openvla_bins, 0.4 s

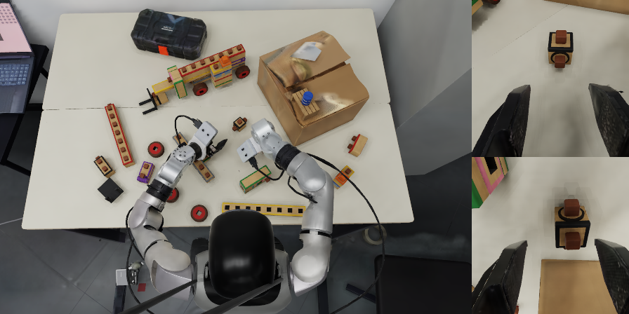R 104 -30 1037, 19 22 96, -49 -82 29, 55. L -52 -67 1048, 61 -43 66, 71 67 -22, 47. Camera 1034, -1 -32 -95

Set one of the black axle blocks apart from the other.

124 126 133 131 134 122 173 128 128 128 128 128 128 151
